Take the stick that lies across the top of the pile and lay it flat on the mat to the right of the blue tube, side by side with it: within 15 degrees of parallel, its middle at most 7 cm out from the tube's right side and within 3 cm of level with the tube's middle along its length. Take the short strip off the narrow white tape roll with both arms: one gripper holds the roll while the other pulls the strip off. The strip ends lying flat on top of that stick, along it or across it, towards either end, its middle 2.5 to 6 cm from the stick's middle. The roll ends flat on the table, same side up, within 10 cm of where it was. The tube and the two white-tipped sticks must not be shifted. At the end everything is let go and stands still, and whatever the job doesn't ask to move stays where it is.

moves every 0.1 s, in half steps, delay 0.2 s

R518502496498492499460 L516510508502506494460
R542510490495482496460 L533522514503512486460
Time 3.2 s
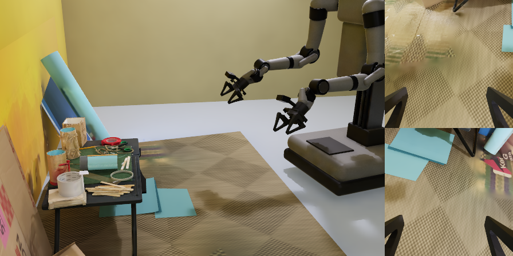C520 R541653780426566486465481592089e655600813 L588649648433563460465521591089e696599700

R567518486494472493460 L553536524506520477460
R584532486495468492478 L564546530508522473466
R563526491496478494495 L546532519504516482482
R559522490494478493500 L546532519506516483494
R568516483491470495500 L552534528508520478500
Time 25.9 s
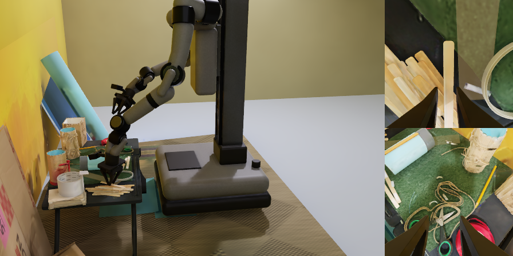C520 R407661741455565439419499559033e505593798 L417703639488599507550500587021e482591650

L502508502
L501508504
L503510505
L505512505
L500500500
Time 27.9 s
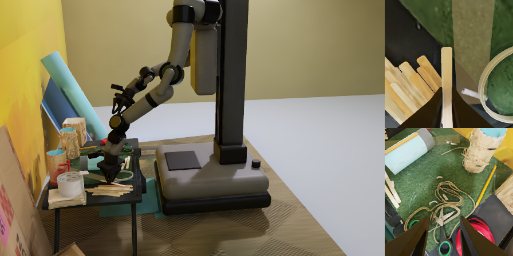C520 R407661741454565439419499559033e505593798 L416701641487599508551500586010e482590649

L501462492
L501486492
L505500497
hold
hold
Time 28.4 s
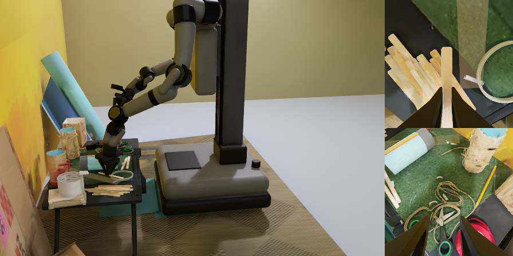C520 R407661741454565439419499559033e505593798 L415693640486599507551501586010e488589642

hold
hold
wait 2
L490476511
L482452521
L467436541500496502500
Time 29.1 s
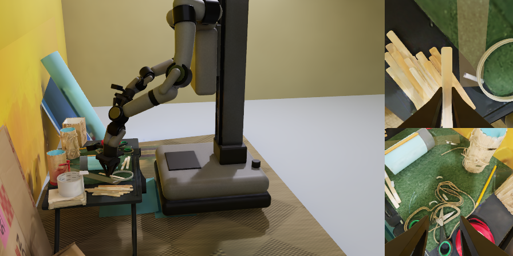C520 R407661741454565439419499559033e505593798 L416693640487599507550501587010e488589642

L457430552500488502500
L455452566502482502500
L453476575503478505500
L459490574503478505500
L472500574504476501500
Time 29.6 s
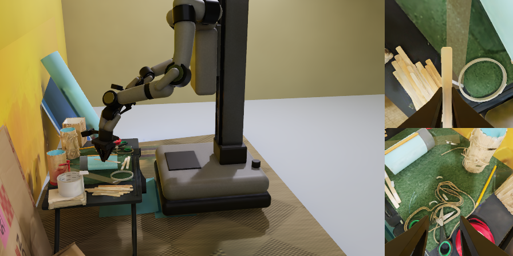C520 R407661741454565439419499559033e505593798 L409680650486599504542502591010e486590644

L476506573502476500500
L472504572504476501500
L469502576504476503500
L470502572502476502500
L471504576502478500500
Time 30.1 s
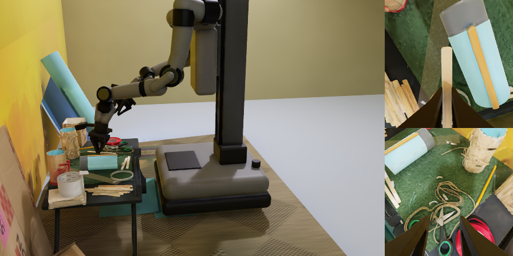C520 R407661741454565439419499559033e505593798 L400679666483598502521502598010e480593661

L469502578504478501500
L465498577504476503500
L461494575503478505500
L461502577503478507500
L465514577501478504500
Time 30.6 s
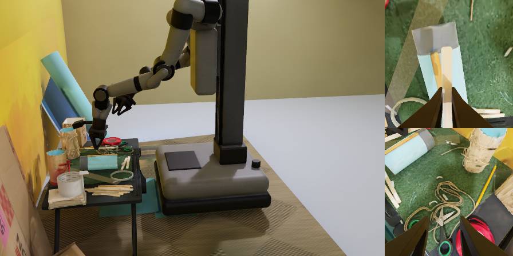C520 R407661741454565439419499559033e506593798 L395681681483599499499501600010e470590679

L471508580503484507500
R502504500 L466504559503494505500
R508516501 L489540529502496500500
R508512501 L505566509
R501496496 L511574510
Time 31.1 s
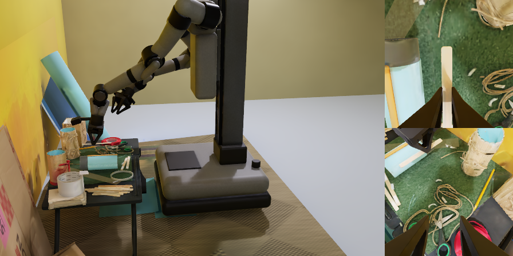C520 R406661741454564438419499559033e506597800 L388682696480598497485500599010e460583689

R498494498 L508556511
R503498496 L502542511
R504494499 L500536510
R500486498 L501534508
R500490498 L501528506
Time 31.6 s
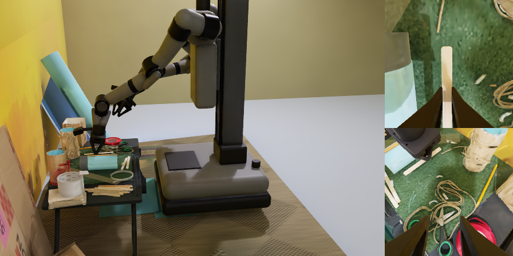C520 R407663741454564438419499559033e508605802 L390694696481598497483500599010e460593689

R504496499 L503522507
R502492500 L499518506
R500492498 L499518508
L499518506
L499518508
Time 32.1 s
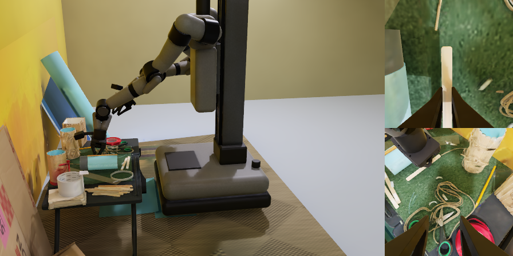C520 R406661741454564439419499559033e508608803 L391699696481598496483501599010e461598689

L499516508
L497510508
L497504506
L497502508
L499502508
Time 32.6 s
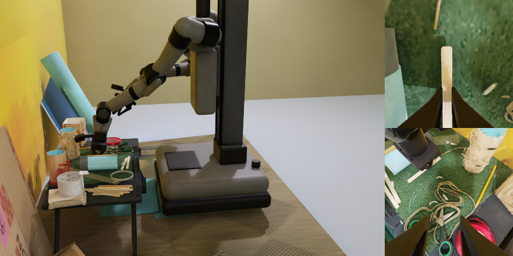C520 R407662741454564439419499559033e508610804 L391702696481598496483501599010e461600689

L499500508
L497500506
hold
hold
hold
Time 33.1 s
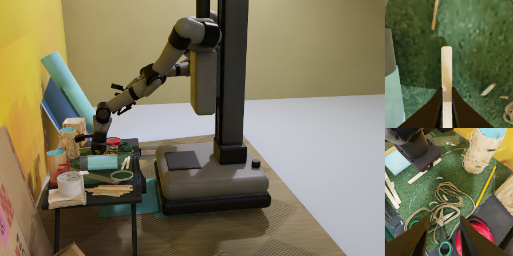C520 R407661741454564439419499559033e508610804 L391702696481598496483501599010e461601689

hold
L500502500500498500511
L500502500500498500511
L502502500500500500508
hold
L502504498
L502504498
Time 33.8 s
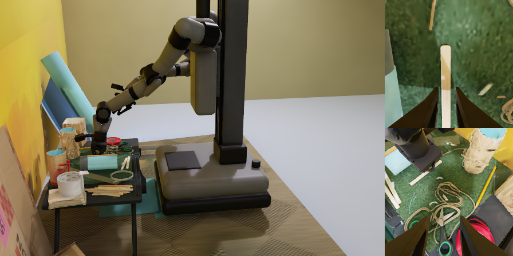C520 R407661741454564439419499559033e508610804 L391702697480598496483500599019e461601690

L502496498
L500488498
L493472491
R496498501 L486456484
R496498501 L477430468500502498500
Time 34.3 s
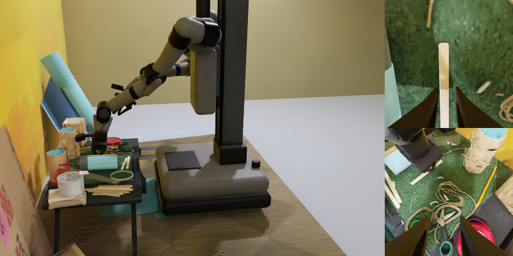C520 R407661741455564439419499559033e508610804 L391701697481598497483500599019e461600690

R496494501 L469406454
R494496499 L488412439502512500500e550554502
L519434430503524494500
L546468418499524496500
L546482416498524500500
